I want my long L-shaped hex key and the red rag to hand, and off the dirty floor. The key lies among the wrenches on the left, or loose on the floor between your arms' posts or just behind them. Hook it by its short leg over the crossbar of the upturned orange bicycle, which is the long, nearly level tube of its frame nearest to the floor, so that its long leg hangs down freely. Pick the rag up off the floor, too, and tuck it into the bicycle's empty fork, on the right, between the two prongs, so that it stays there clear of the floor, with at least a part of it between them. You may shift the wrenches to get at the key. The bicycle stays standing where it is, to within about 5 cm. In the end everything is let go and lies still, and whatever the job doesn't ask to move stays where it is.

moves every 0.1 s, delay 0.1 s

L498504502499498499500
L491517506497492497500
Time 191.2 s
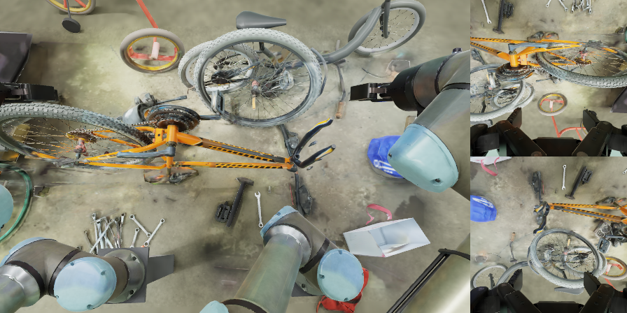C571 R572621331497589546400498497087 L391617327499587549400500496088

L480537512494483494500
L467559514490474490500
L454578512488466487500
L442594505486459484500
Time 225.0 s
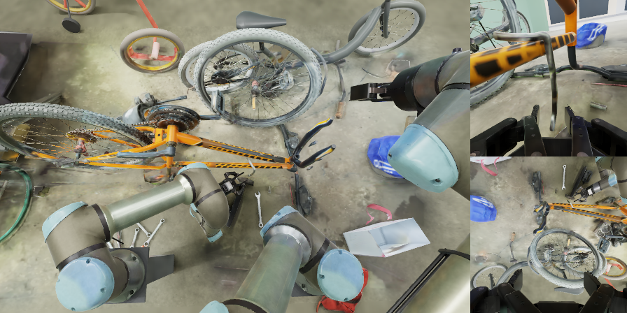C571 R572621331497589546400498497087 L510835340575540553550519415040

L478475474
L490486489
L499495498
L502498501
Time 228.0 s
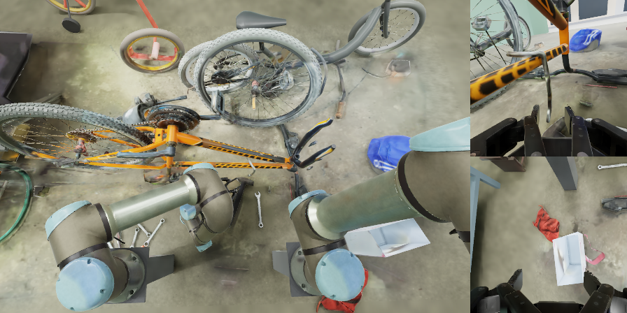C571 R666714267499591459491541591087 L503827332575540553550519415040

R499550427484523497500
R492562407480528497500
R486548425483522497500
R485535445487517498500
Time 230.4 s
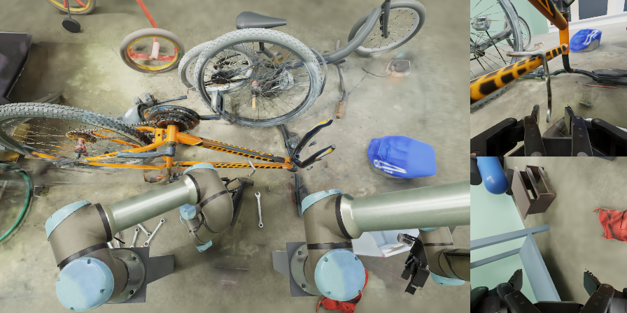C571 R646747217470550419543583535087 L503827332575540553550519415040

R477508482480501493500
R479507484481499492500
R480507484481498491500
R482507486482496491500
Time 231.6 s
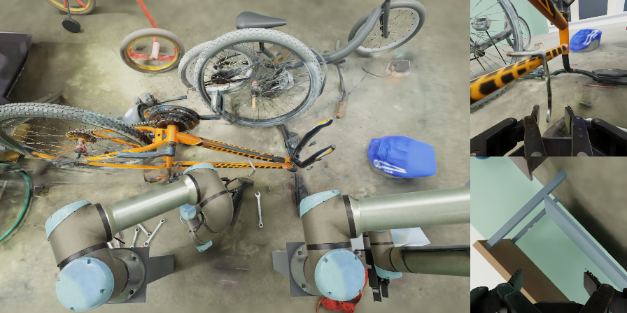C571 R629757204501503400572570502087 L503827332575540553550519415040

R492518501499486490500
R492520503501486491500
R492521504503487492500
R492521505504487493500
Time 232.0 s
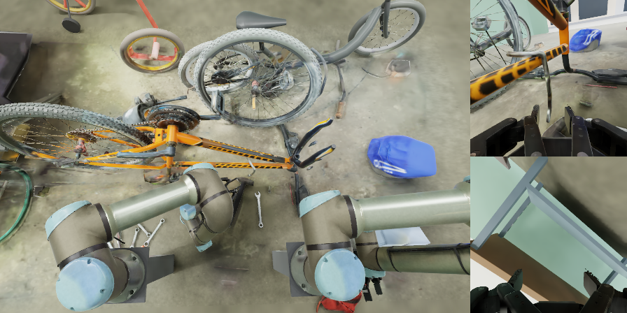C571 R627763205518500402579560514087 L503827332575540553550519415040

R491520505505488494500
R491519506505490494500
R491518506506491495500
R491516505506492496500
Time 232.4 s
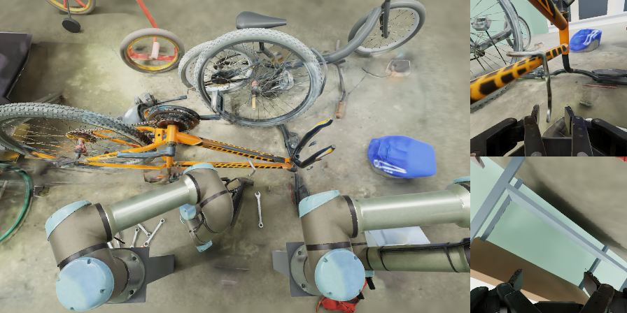C571 R624771207532504405581552529087 L503827332575540553550519415040

R492514504505493497500
R493511503504495498500
R494508503503497498500
R496505502502498499500
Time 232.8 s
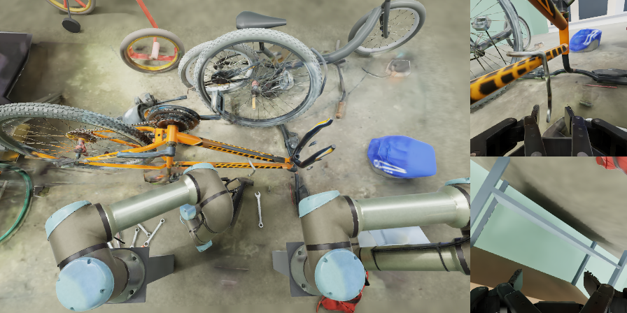C571 R622775208540507408580546538087 L503827332575540553550519415040

R497503501
hold
hold
hold
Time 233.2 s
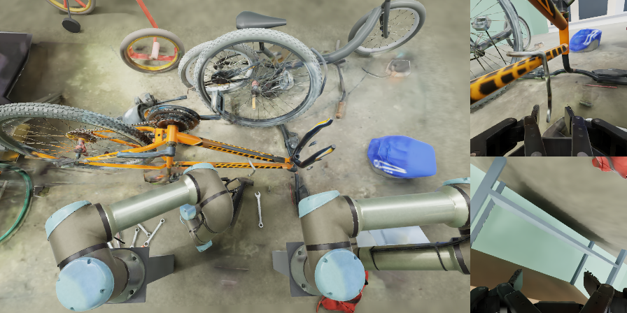C571 R622776209541508409580545540087 L503827332575540553550519415040

hold
R500502500500500502500
R503507499499499507500
R507516498498497513500
R512526497496495519500
R512536496495493525500
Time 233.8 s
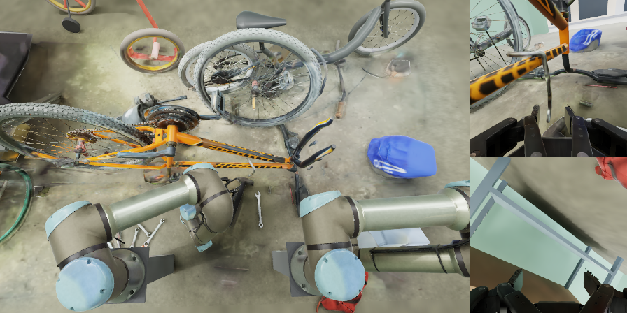C571 R623780208542511410574554541087 L503827332575540553550519415040

R513544496494492530500
R513550496494490534500
R512557497494488536500
R509562497495486538500
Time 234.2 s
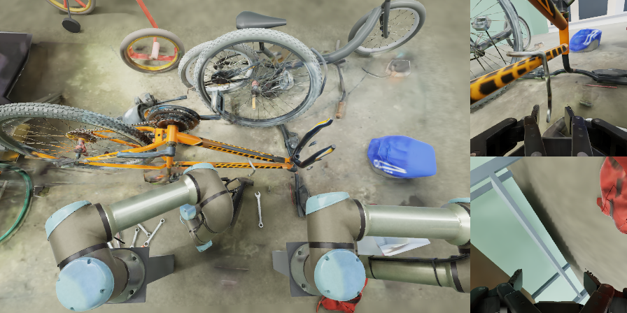C571 R627796207545523414543579543087 L503827332575540553550519415040

R506565499496485538500
R503565502498484537500
R500565505499483535500
R498563507500483532500
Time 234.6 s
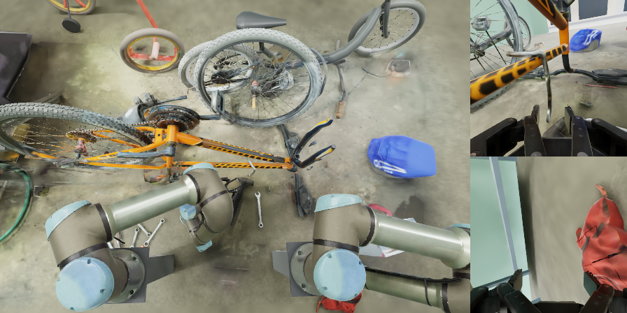C571 R629819207546542422493589544087 L503827332575540553550519415040

R496558509501483528500
R495552510502484524500
R494545511502485521500
R495537510502487517500
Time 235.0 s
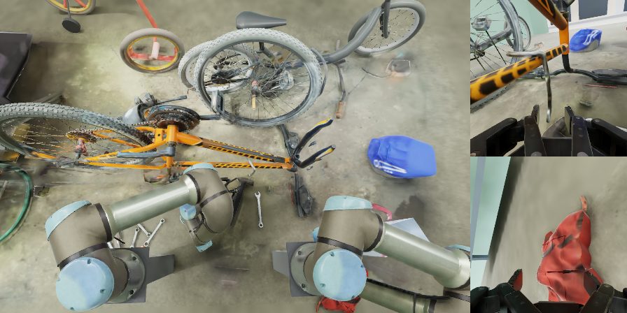C571 R628839210543560432454579541087 L503827332575540553550519415040

R496527508502490512500
R498516505502494507500
R499507502501498503500
hold
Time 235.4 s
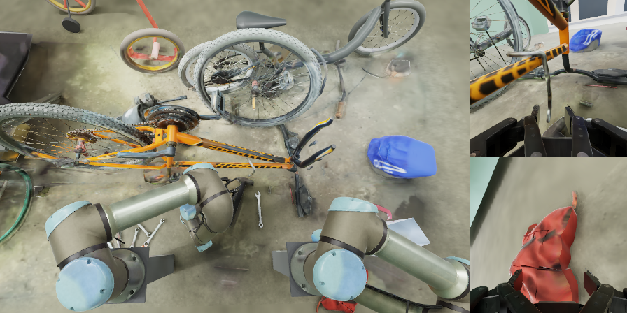C571 R627849213542568439439570537087 L503827332575540553550519415040

hold
hold
hold
R504504498499500499491
R506508495500500499491
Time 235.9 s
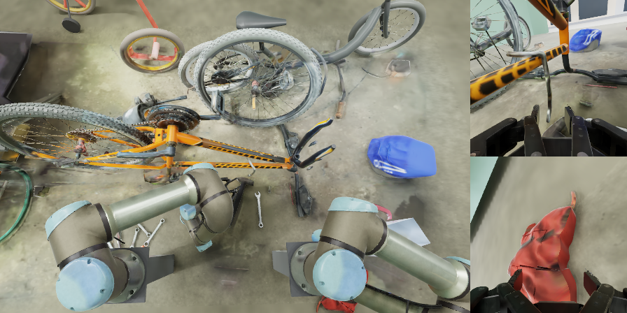C571 R627849213541568439439570537087 L503827332575540553550519415040

R507512493500500500483
R506513493500500501491
R506512494500500500484
R506511494500500500491
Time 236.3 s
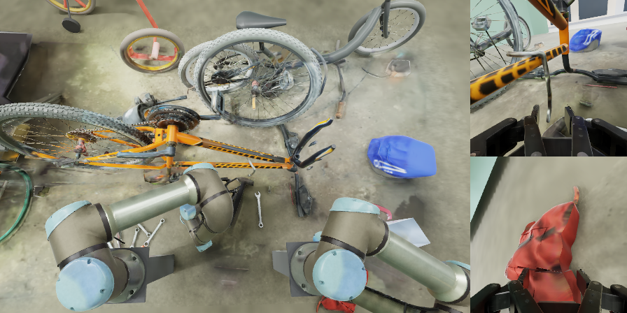C571 R629853210542567439439571536070 L503827332575540553550519415040

R506508494500500500492
R508506494
R508504494
R509503494
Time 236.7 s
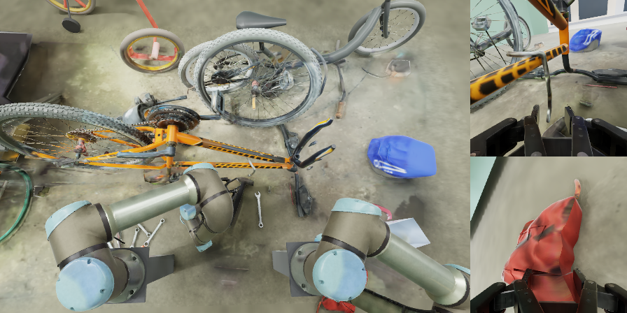C571 R632855208542567439439571536061 L503827332575540553550519415040

R510502493
R510501493
R507501495
R504500497
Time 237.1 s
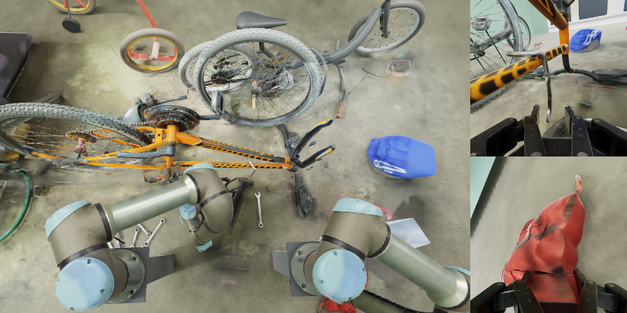C571 R635856206541567439439571536061 L503827332575540553550519415040

R501500499500500500460
R501500499500500500460
R500500500500500500460
R501500500500500500460
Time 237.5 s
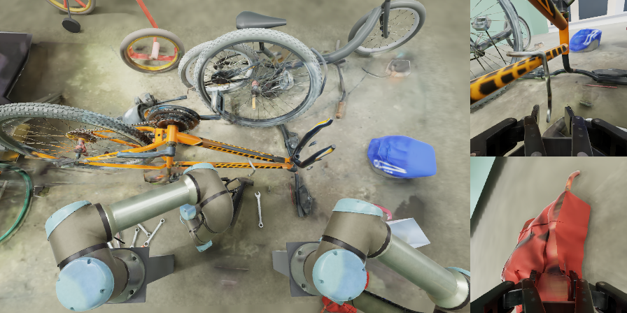C571 R635856205541567439439571536038 L503827332575540553550519415040

R500500500500500500468
R500500500500500500479
R499497501501499500486
R502500500501499499488
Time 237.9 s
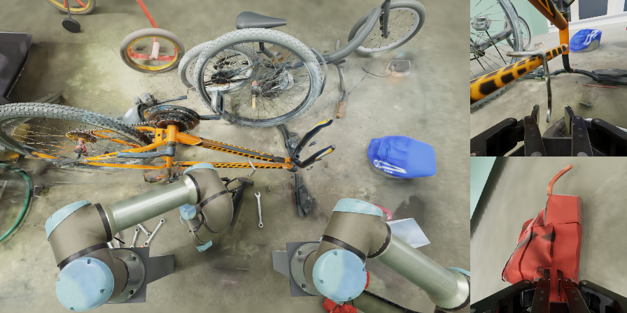C571 R635856205541567439439571536012 L503827332575540553550519415040

R498498501501500500488
R500500500500500500488
hold
hold
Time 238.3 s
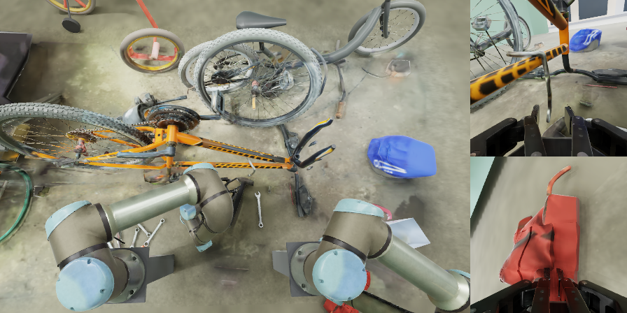C571 R635856205542568439439570536011 L503827332575540553550519415040

hold
hold
R499494500
R499488500
R500486500
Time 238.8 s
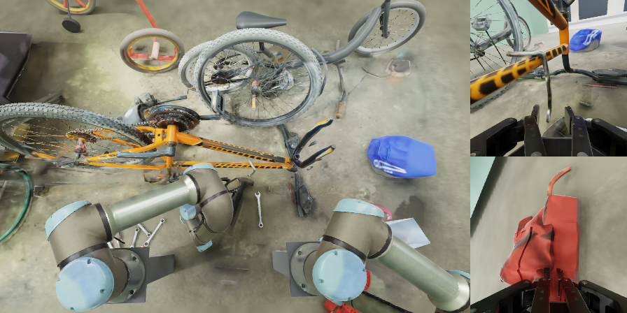C571 R635855206542568439439570536011 L503827332575540553550519415040

R502486499
R501485499
R501483499
R501483499
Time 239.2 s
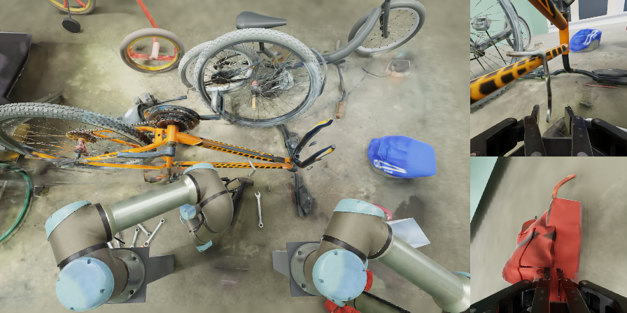C571 R635849206542568439439570537011 L503827332575540553550519415040

R502483500
R502483500
R502489500
R501495499
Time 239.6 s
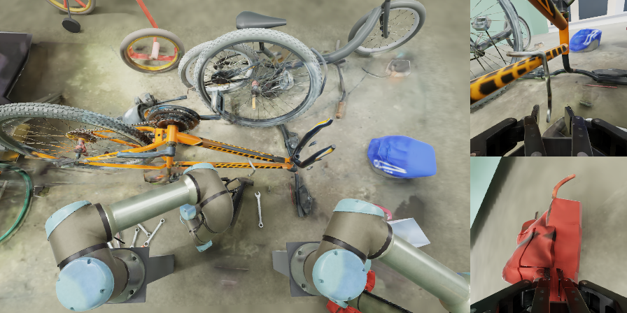C571 R635844206542568439439570537011 L503827332575540553550519415040

hold
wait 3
R500494499502502500490
R499488498504504500490
R498484497505506501490
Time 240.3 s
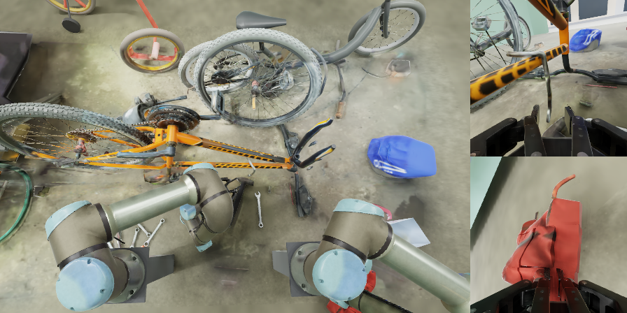C571 R635842205541568440439570538011 L503827332575540553550519415040

R499488497504505501490
R499488498504504501490
R497487499504504500490
R496484499504505500490
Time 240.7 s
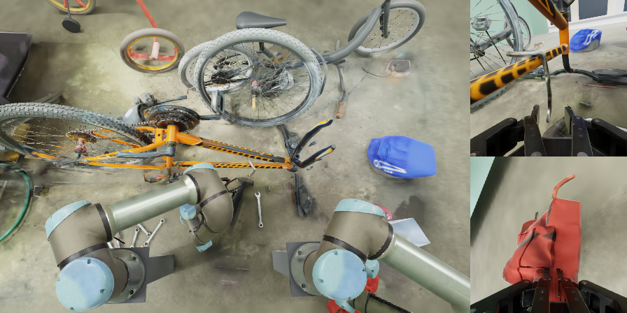C571 R634837205537572441441567545011 L503827332575540553550519415040

R496484499504505501490
R497484498504505501490
R497484499504504501490
R497486499504504500490
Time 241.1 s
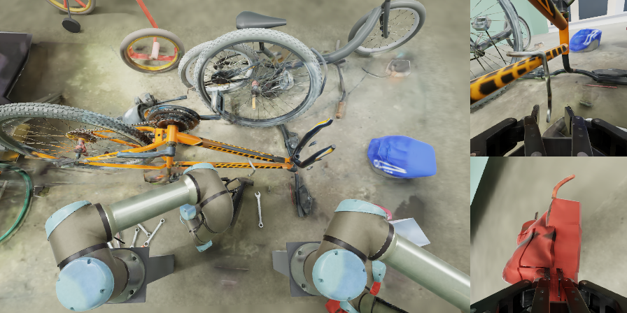C571 R633832204533575443444564552011 L503827332575540553550519415040

R497486500504504500490
R497485500503504500490
R496484500503504501490
R496483500503505501490
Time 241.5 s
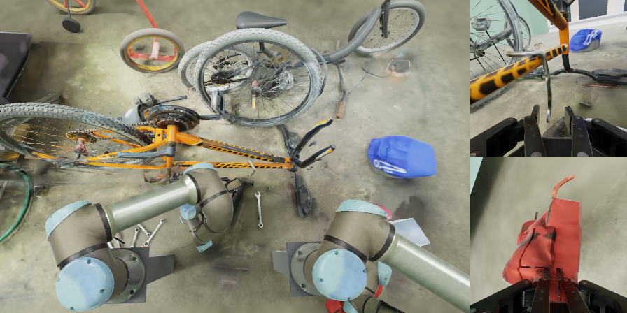C571 R632826204530578445446561558011 L503827332575540553550519415040

R496484500504505501490
R497484500503505500490
R496484500503504500490
R496484501503504500490
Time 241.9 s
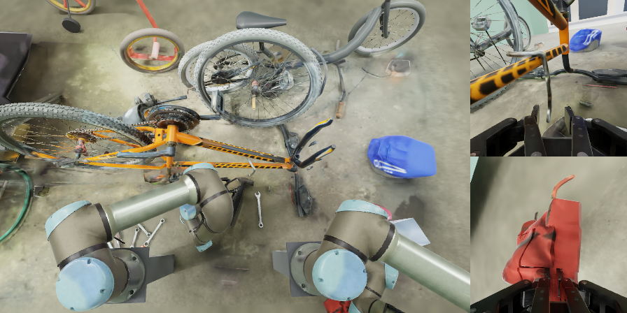C571 R630821205526581447449558563011 L503827332575540553550519415040

R496484501503504500490
R497484501503504500490
R497484501502504500490
R497484501503504501490
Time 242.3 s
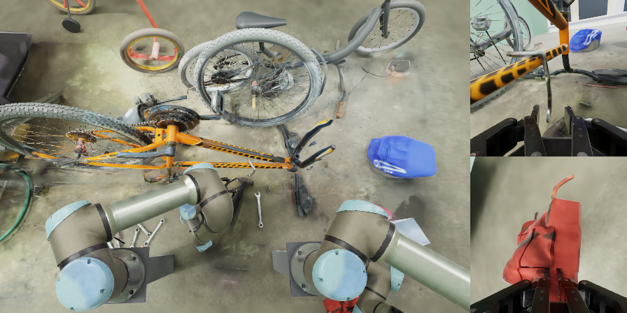C571 R629815205523582449453556568011 L503827332575540553550519415040

R496484502502505501490
R497484502503505500490
R497484502502504500490
R497484502502503500490
